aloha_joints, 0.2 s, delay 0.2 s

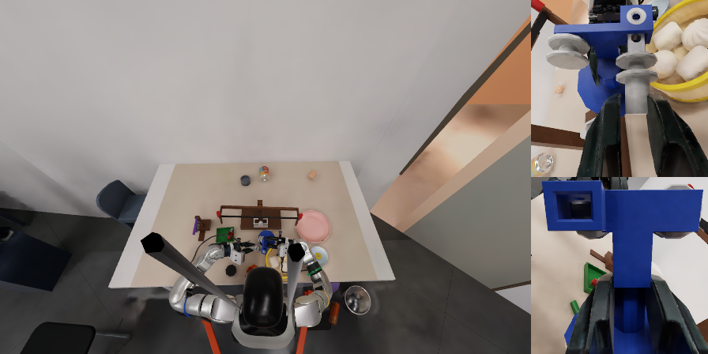R joints -37 -35 24 3 20 -28 54, 276 16 169, 11 99 0, 74 -8 67, 20. L joints -18 73 -9 -27 -27 -14 -45, 240 64 179, 27 -90 -35, -71 6 -70, 16. Camera -71 -6 1077, 63 2 -78, 3 -100 0
[-0.311, 1.281, -0.152, -0.477, -0.476, -0.245, -0.788, 0.19, -0.638, -0.607, 0.421, 0.050, 0.357, -0.483, 0.940, 0.24]

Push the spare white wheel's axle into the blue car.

[-0.329, 1.298, -0.160, -0.571, -0.474, -0.140, -0.732, 0.00, -0.638, -0.608, 0.421, 0.050, 0.357, -0.487, 0.942, 0.00]
